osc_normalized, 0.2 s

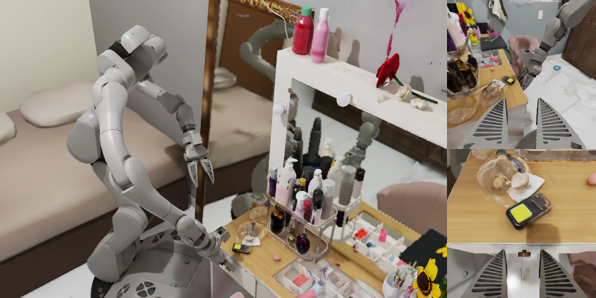R 455 -187 74, 24 43 -87, 87 -49 0, 66. L 278 15 306, 53 -63 -57, -76 -65 1, 61. Camera 904 -1463 1579, -28 78 -56, 94 34 0

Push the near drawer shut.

[-0.029, -0.045, 0.075, -0.003, 0.003, 0.001, -0.11, 0.000, 0.000, 0.000, 0.000, 0.000, 0.000, -0.04]
